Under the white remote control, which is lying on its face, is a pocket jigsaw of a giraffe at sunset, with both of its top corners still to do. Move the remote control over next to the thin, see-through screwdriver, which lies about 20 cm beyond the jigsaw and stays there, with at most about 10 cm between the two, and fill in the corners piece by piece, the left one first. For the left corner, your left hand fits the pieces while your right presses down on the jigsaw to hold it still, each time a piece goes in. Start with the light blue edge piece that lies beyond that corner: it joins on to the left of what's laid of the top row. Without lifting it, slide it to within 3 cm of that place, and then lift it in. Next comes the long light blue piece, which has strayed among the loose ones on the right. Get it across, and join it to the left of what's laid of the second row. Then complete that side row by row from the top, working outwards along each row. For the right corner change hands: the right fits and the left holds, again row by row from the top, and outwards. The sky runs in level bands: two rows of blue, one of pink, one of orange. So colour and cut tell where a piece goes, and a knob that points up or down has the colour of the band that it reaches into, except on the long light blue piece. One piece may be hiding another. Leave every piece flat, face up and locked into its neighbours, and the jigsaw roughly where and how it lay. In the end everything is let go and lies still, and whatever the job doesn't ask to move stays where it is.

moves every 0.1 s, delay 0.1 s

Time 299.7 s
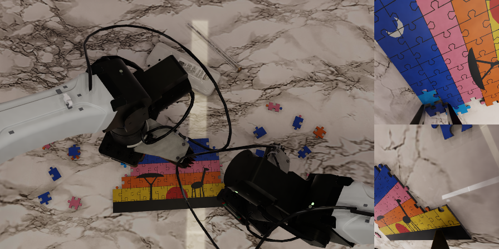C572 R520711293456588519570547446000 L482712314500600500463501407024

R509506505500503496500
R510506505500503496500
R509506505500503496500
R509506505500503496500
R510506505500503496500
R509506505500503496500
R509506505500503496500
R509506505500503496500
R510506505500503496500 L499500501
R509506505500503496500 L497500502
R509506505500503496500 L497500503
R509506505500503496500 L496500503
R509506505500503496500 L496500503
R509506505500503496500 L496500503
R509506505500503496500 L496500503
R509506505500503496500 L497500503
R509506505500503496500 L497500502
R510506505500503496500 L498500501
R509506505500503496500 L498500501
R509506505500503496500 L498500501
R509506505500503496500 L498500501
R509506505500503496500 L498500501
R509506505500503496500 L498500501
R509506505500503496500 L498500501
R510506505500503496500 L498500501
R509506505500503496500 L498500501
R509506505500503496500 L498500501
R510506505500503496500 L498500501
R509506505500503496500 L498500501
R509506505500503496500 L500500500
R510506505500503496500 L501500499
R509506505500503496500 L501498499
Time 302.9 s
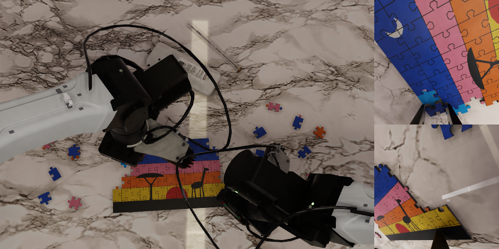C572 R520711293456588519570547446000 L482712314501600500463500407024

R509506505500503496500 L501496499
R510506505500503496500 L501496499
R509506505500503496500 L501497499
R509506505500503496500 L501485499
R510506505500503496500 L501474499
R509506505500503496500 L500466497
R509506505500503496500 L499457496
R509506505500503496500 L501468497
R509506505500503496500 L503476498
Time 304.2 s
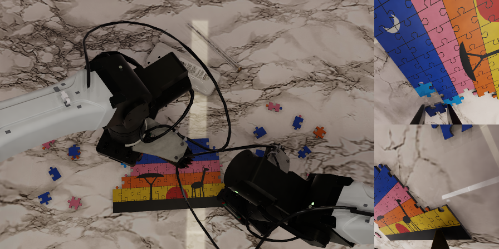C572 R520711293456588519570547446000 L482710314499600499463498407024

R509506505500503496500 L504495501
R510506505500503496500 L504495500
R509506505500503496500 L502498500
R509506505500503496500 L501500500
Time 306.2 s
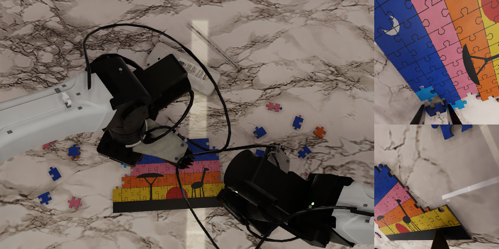C572 R520711293456588519570547446000 L482711314500600499462499407024

R509506505500503496500 L503497502
R510506505500503496500 L503497502
R509506505500503496500 L502497502
R509506505500503496500
R510506505500503496500
R510506505500503496500
R509506505500503496500 L500501500
R510506505500503495500 L499503500
R509506505500503496500 L499504500
R509506505500503496500 L499506500
R509506505500503496500 L500506500
R510506505500503496500 L500507500
R509506505500503496500 L500507500
R509506505500503496500 L500508500
R509506505500503496500 L499507499
R509506505500503496500 L499507499
R509506505500503496500 L499508499
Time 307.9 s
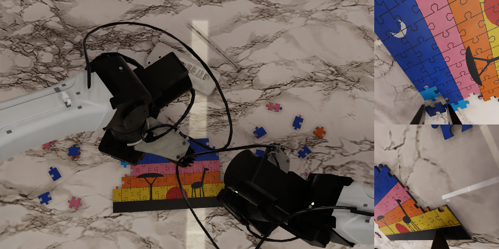C572 R520711293456588519570547446000 L483710315501600500462500407024

R510506505500503495500 L499508499
R509506505500503496500 L498507499
R509506505500503496500 L497507498
R510506505500503496500 L497506498
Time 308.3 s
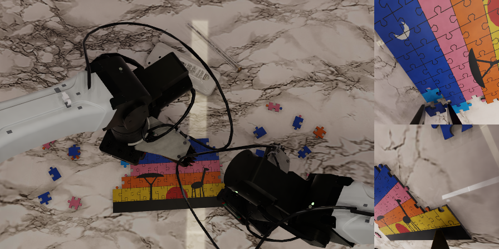C572 R520711293456588519570547446000 L483711315502600501462501407024

R509506505500503496500 L498504498
R509506505500503496500 L498503499
R509506505500503496500 L499502499
R509506505500503496500 L499502499
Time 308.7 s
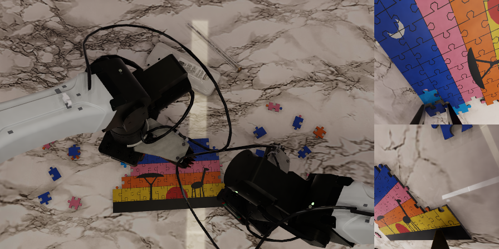C572 R520711293456588519570547446000 L482712315501600500462501407024

R510506505500503496500
R509506505500503496500
R509506505500503495500 L499502500
R509506505500503496500 L500502500
R509506505500503496500 L500502500
R509506505500503496500 L500502499
R509506505500503496500 L500502500
R510506505500503496500 L500502500
R510506505500503496500 L499502500
R509506505500503496500 L500502500
R509506505500503496500
R509506505500503496500
R509506505500503496500
R510506505500503496500
R509506505500503496500
R509506505500503496500
R509506505500503496500
R509506505500503496500
R509506505500503496500
R509506505500503496500
R509506505500503496500
R509506505500503496500 L500498500500500500514
R509506505500503496500 L500494500500500500510
R510506505500503496500 L499494499500500500506
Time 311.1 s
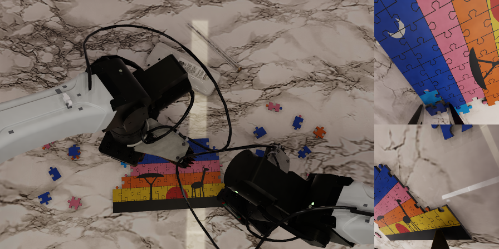C572 R520711293456588519570547446000 L483712316502600502462503407035

R509506505500503496500 L497495496
R510506505500503496500 L498484496
R509506505500503496500 L498473497
R510506505500503495500 L497464496
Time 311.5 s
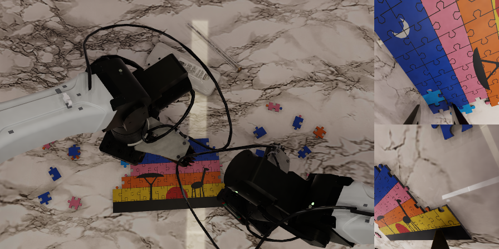C572 R520711293456588519570547446000 L482712315500600501462501407034

R510506505500503495500 L498456498
R509506505500503496500 L500458498
R509506505500503496500 L498462498
R510506505500503496500 L501469499501500497500
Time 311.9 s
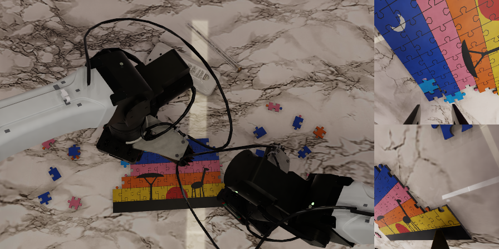C572 R520711293456588519570547446000 L481708314497600499462498407034

R509506505500503496500 L503473501502500496500
R510506505500503495500 L507476503503500495500
R510506505500503495500 L507480503503500495500
R509506505500503496500 L507483504503500495500
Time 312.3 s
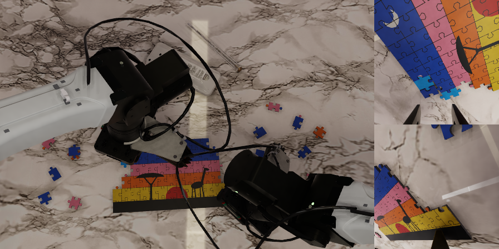C572 R520711293456588519570547446000 L480708314496600498462496407034

R509506505500503496500 L507485504503500494500
R510506505500503495500 L507485504503500495500
R510506505500503496500 L507485503503500495500
R509506505500503496500 L506485502502500496500
R510506505500503495500 L505485502502500496500
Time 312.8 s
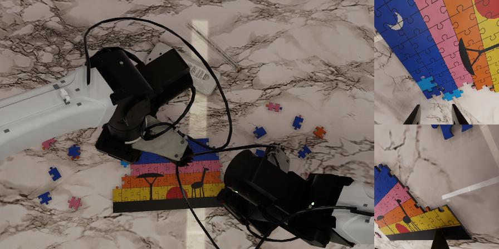C572 R520711293456588519570547446000 L481708314497600499462498407034

R510506505500503496500 L504485502502500496500
R509506505500503496500 L505485502502500496500
R509506505500503496500 L505485502502500496500
R510506505500503495500 L505486502502500496500
R510506505500503495500 L504486502502500496500
R510506505500503496500 L504487502502500496500
R509506505500503496500 L504489501502500497500
R509506505500503496500 L503494500
R510506505500503495500
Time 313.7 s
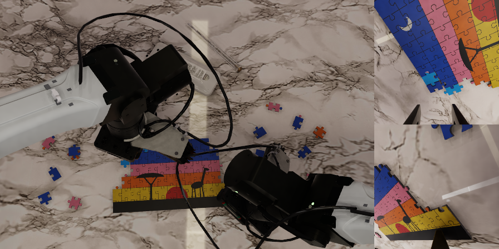C572 R520711293456588519570547446000 L482704315500600501462501407034

R510506505500503495500 L501502501
R510506505500503496500 L501502500
R509506505500503496500 L501502500
R510506505500503496500 L500502500
R509506505500503495500 L500502500
R509506505500503495500 L500502500
R510506505500503496500 L500502500
R509506505500503496500 L500502500
R509506505500503496500 L500502500
R510506505500503495500 L500503499499476500500
R509506505500503496500 L500503500498453500500
R509506505500503496500 L500503500498432499500
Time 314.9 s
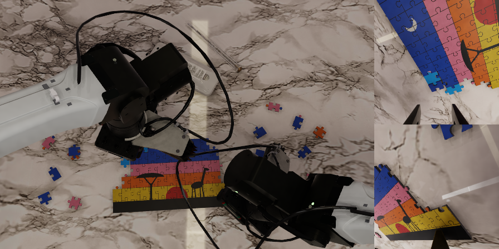C572 R520711293456588519570547446000 L482703315501600501475501403034

R510506505500503495500 L499503500498421500500
R510506505500503495500 L494498498498434500500
R509506505500503496500 L490492498499450500500
R509506505500503496500 L481492496499461501500
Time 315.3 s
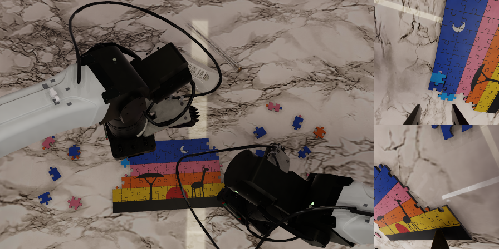C572 R520711293456588519570547446000 L483703315501600501535501406034

R510506505500503495500 L472493493499465501500
R510506505500503495500 L462495492499465501500
R510506505500503496500 L459498493499465501500
R509506505500503496500 L461500495499466501500
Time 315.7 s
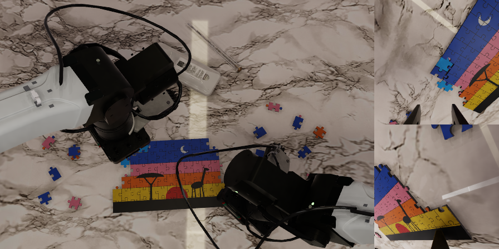C572 R520711293456588519570547446000 L475701313500600500562500421034

R509506505500503495500 L464501495500466501500
R509506505500503495500 L465502494500467501500
R509506505500503496500 L464502492500467501500
R510506505500503496500 L467502495500467500500
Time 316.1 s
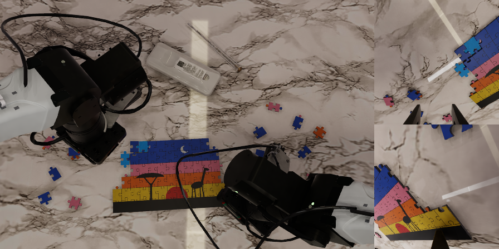C572 R520711293456588519570547446000 L466700311500600499582500443034

R510506505500503496500 L470503498500466501500
R509506505500503495500 L477511501500468501495
R510506505500503495500 L483517502500471501495
R510506505500503495500 L485521502500475501500
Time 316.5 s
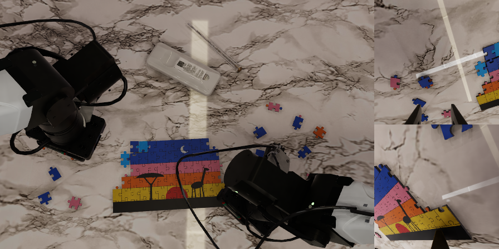C572 R520711293456588519570547446000 L460701312500600499595500469030

R509506505500503496500 L488520502500477501500
R509506505500503496500 L489518502500479501500
R510506505500503495500 L490518501500481502500
R510506505500503495500 L490519499499482503500
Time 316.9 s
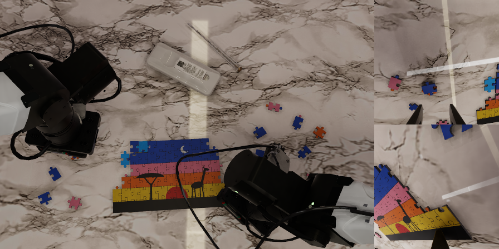C572 R520711293456588519570547446000 L459704313502600501599498487030

R510506505500503496500 L489517498499486503500
R509506505500503496500 L489519497498485503500
R510506505500503496500 L488521496498484504500
R510506505500503496500 L488519496497486504500
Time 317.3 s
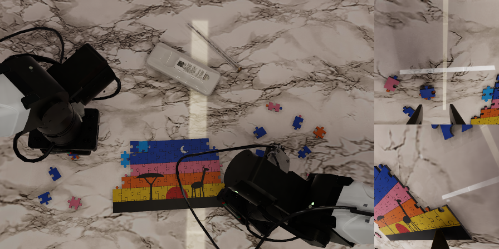C572 R520711293456588519570547446000 L459705314503600502600497499030

R510506505500503495500 L488518496497490504500
R510506505500503495500 L488516496497494505500
R510506505500503496500 L487515495497496505500
R509506505500503496500 L487515495497497505500
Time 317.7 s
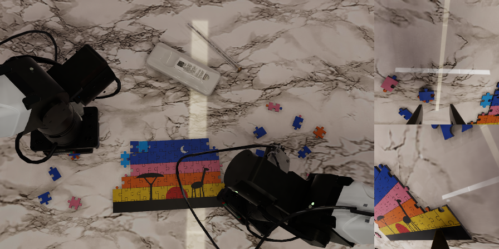C572 R520711293456588519570547446000 L460706314503600502600497505030

R509506505500503495500 L487514495498497505500
R509506505500503496500 L489512496498498504500
R510506505500503495500 L492508497499498503500
R510506505500503495500 L496503500
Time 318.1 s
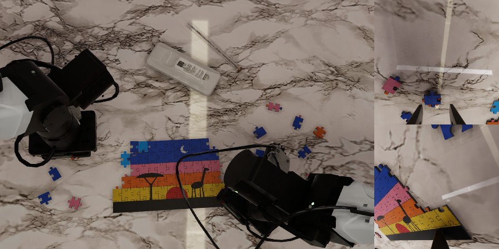C572 R520711293456588519570547446000 L457710313501600499600500507030

R510506505500503495500 L498501501
R509506505500503496500
R510506505500503496500
R509506505500503495500
R510506505500503495500
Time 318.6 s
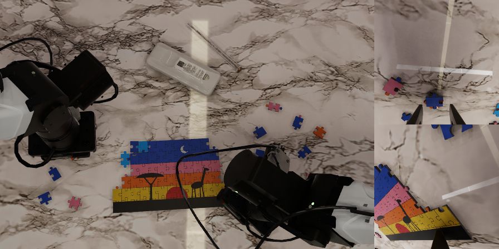C572 R520711293456588519570547446000 L457710313500600499600500508030

R509506505500503496500
R510506505500503495500
R510506504500503495500
R510506505500503496500
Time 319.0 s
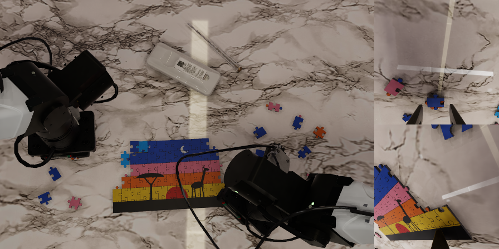C572 R520711293456588519570547446000 L457710313500600500600500508030

R510506505500503495500 L500501499
R510506505500503495500 L499503499
R510506504500503495500 L499504499
R510506505500503495500 L500504500
R510506505500503495500 L501503501
R509506505500503496500 L501503502
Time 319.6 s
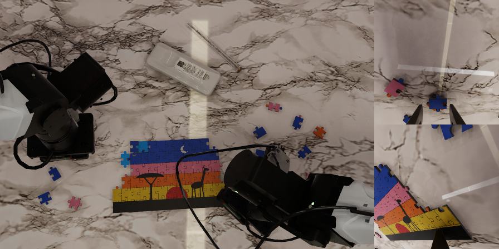C572 R520711293456588519570547446000 L456711313500600500600500508030

R509506505500503496500 L501503501
R510506505500503495500 L501503501
R510506505500503495500 L501502501
R509506505500503496500
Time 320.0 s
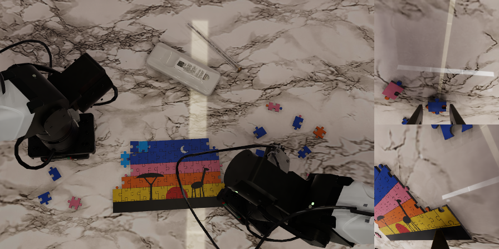C572 R520711293456588519570547446000 L456712313500600500600500508030

R510506505500503496500
R509506505500503496500
R509506504500503495500
R509506505500503496500
R509506505500503496500
R510506505500503495500
R510506505500503495500
R510506505500503495500
R510506505500503495500
R510506505500503495500
R510506505500503495500
R509506505500503496500 L500500500500500498500
R509506505500503496500 L500499500500501497500
R510506505500503495500 L500499499500501497500
R509506504500503495500 L501498499500501497500
R510506505500503495500 L503496498500502497500
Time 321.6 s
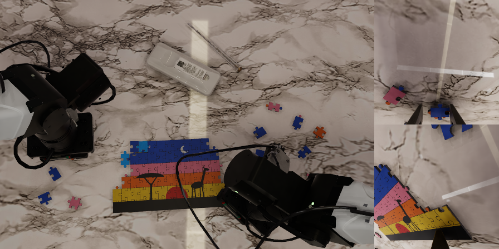C572 R520711293456588519570547446000 L456713313500600500600500509030

R510506505500503495500 L503496498500502497500
R510506505500503495500 L503496497500502497500
R509506505500503496500 L502496498
R510506505500503495500 L502497498
R510506505500503495500 L503497499
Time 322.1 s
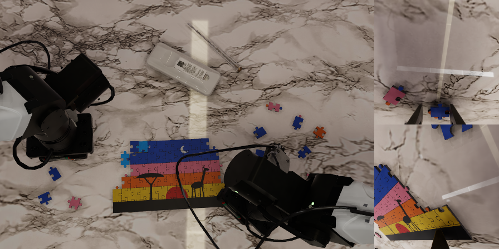C572 R520711293456588519570547446000 L456713313501600500600499507030

R510506505500503495500 L502497500
R510506505500503496500 L502497501
R510506505500503495500 L501497501
R509506505500503496500 L501498501
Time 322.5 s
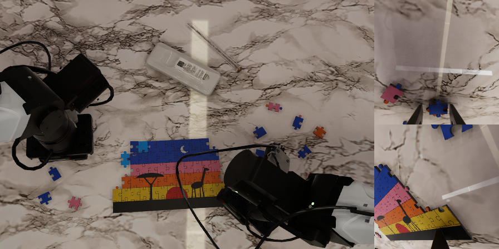C572 R520711293456588519570547446000 L456712313502600500600498507030

R510506505500503495500
R510506505500503495500
R510506504500503495500
R510506505500503496500
R510506505500503496500
R510506505500503495500 L500499501500499500495
R510506504500503495500 L500499501500499500495
R510506505500503495500 L500499501500499500495
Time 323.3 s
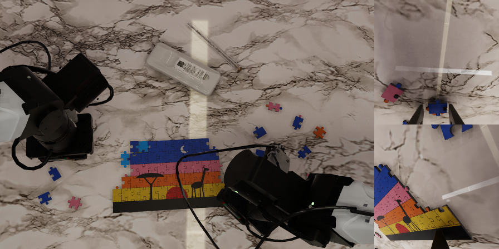C572 R520711293456588519570547446000 L456712313503600500600498507025

R510506505500503495500 L500499501500499500495
R509506505500503495500 L500499501500500500495
R510506505500503496500 L500499501500500500495
R509506505500503496500 L500499501500500500495
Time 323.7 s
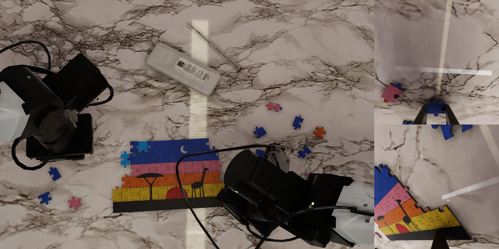C572 R520711293456588519570547446000 L456712313503600500600498507019

R510506504500503495500 L500499501500500500495
R510506504500503495500 L500499501500500500495
R510506505500503496500 L501499501500500500495
R509506505500503495500 L500499501500500500495
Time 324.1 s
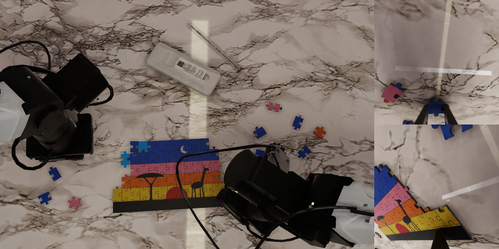C572 R520711293456588519570547446000 L456712313503600500600497507018

R510506505500503495500 L501489501500500500508
R509506505500503496500 L501479500
R510506505500503495500 L501472500
R510506505500503495500 L500469499
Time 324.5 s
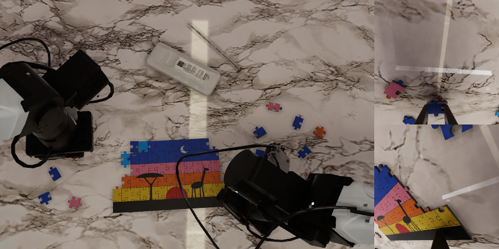C572 R520711293456588519570547446000 L457708314503600501600497507018

R509506505500503496500 L498479497500523501500
R510506504500503495500 L496490496501547503500
R510506504500503495500 L496498495502567504500
R510506505500503495500 L497500496502579503500
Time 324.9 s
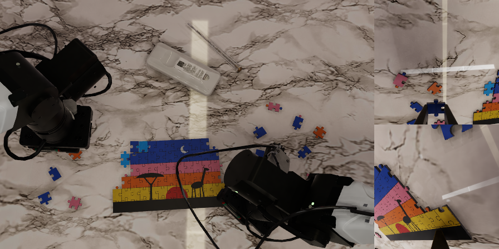C572 R520711293456588519570547446000 L457703313503600501598497479018

R510506505500503495500 L505497500502566502500
R510506505500503496500 L512493503501551501500
R510506505500503495500 L524494507501539501500
R510506504500503495500 L533500508499535502500
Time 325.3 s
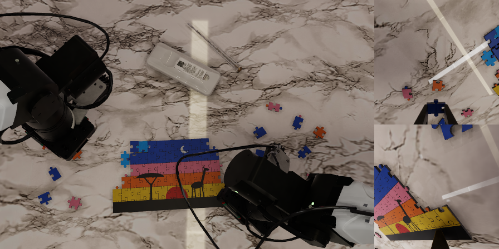C572 R520711293456588519570547446000 L459699316505600503574498433018

R510506504500503495500 L539509503497535504500
R510506505500503495500 L543512497496535505500
R510506505500503495500 L530511493497526504500
R510506504500503496500 L525509490497525503500
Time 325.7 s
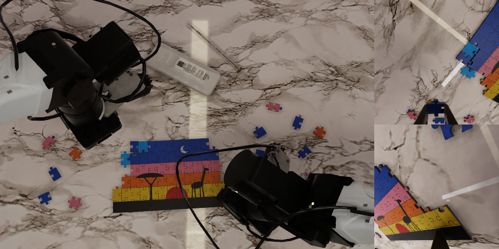C572 R520711293456588519570547446000 L472699319504600502551500414018

R510506504500503495500 L521509487497526503500
R510506504500503495500 L519516488497528504500
R510506505500503495500 L517523488497528503500
R510506505500503495500 L510527487497525504500
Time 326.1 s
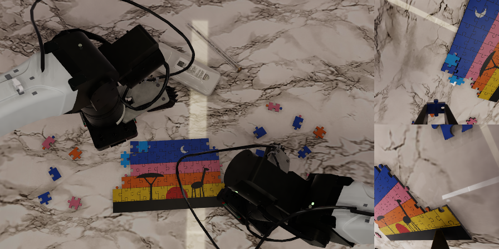C572 R520711293456588519570547446000 L477700317503600501532500405018

R510506505500503495500 L506526491497521503500
R510506505500503495500 L506525493498517502500
R510506505500503495500 L505525494498515501500
R510506505500503495500 L504525494498514501500
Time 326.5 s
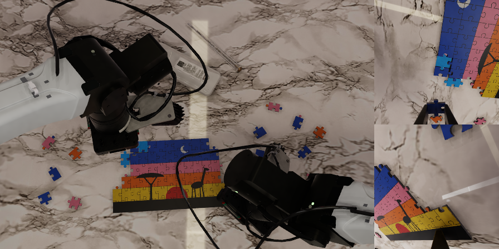C572 R520711293456588519570547446000 L477703316502600500518499402018

R510506504500503495500 L503524493498511502500
R510506505500503495500 L501526492497508503500
R510506505500503495500 L500528492497506503500
R510506504500503495500 L499526491497504503500
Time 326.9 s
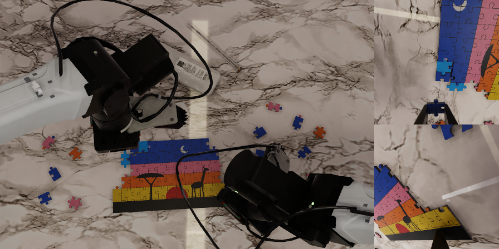C572 R520711293456588519570547446000 L478704317502600500511500401018

R510506504500503495500 L499524491497504503500
R509506505500503496500 L499520491497503503500
R510506505500503495500 L499519491497503503500
R510506505500503495500 L499519491497503503500
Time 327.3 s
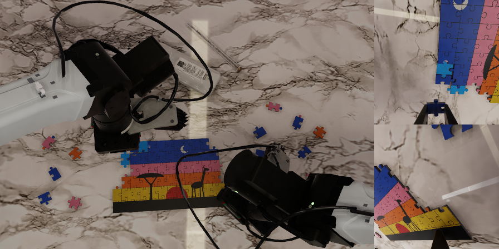C572 R520711293456588519570547446000 L478705317502600500511500401018

R510506505500503495500 L499519491497503503500
R510506504500503495500 L499518492497503502500
R510506505500503495500 L500511493498503501500
R510506505500503495500 L501504497
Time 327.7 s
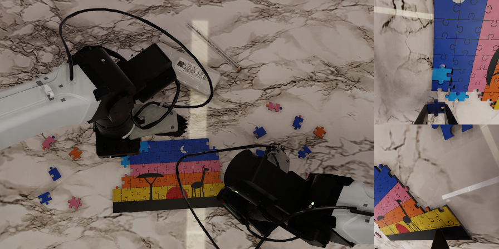C572 R520711293456588519570547446000 L477710315500600498509498400018

R510506505500503495500 L502499499
R510506504500503495500 L502498500
R510506504500503495500 L501498499
R510506505500503495500 L500498499
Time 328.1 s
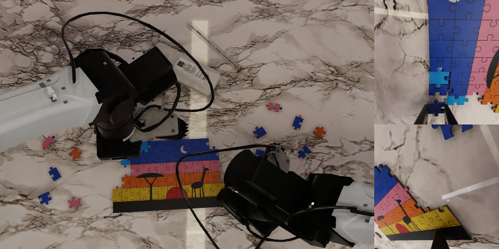C572 R520711293456588519570547446000 L478710315501600498508498400018

R510506505500503495500
R509506505500503496500
R510506504500503495500
R509506504500503495500
R510506505500503495500
R510506505500503495500
R510506504500503495500 L499500499
R510506505500503495500 L500502498500501500500
R510506505500503495500 L500504498
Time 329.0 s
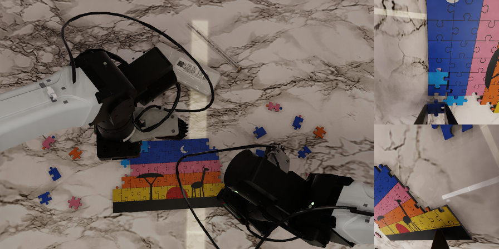C572 R520711293456588519570547446000 L477711315500600497508497400018

R510506504500503495500 L501504500
R510506504500503495500 L502503501
R509506505500503496500 L502503501
R510506504500503495500 L502503501
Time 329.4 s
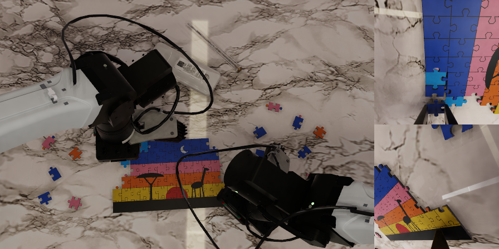C572 R520711293456588519570547446000 L477711314500600497507497400018

R510506504500503495500 L501503501
R510506505500503495500 L501502501
R510506505500503495500 L501502501
R510506504500503495500 L501502500
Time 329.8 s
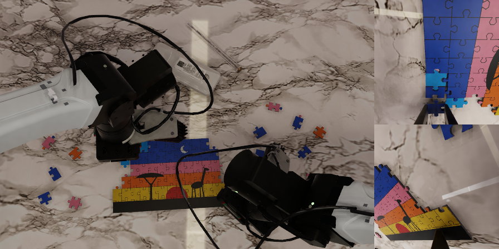C572 R520711293456588519570547446000 L478712315501600498507498400018

R510506504500503495500
R510506505500503495500
R510506505500503495500
R510506504500503495500
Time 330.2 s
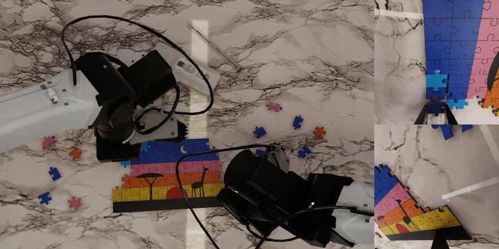C572 R520711293456588519570547446000 L478712315501600498507498400018

R509506504500503495500
R510506504500503495500
R510506505500503495500
R510506505500503495500
R510506504500503495500
R510506505500503495500
R510506505500503495500 L500498500
R510506504500503495500 L500496500
R510506505500503495500 L500496500
R510506504500503495500 L500496500
R510506504500503495500 L500485500
R510506505500503495500 L500474500
R510506505500503495500 L500465499
R510506505500503495500 L502458501
R510506504500503495500 L502472501
